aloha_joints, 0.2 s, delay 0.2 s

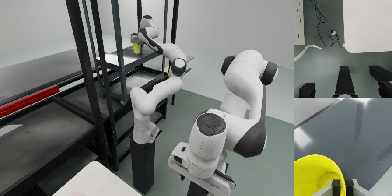R joints -30 -75 -58 -100 -74 91 74, -477 -643 466, -20 -44 -88, -78 61 -13, 6. L joints 0 -41 -1 -151 0 110 45, 329 245 308, -1 1 -100, -1 -100 -1, 78. Camera 671 297 861, -67 -51 -54, -60 80 0
[-0.002, -0.716, -0.018, -2.643, -0.001, 1.917, 0.779, 1.00, -0.522, -1.310, -1.016, -1.748, -1.296, 1.587, 1.283, 0.08]

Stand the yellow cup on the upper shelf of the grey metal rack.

[-0.002, -0.716, -0.018, -2.643, -0.001, 1.917, 0.779, 1.00, -0.500, -1.320, -1.061, -1.747, -1.323, 1.626, 1.287, 0.00]
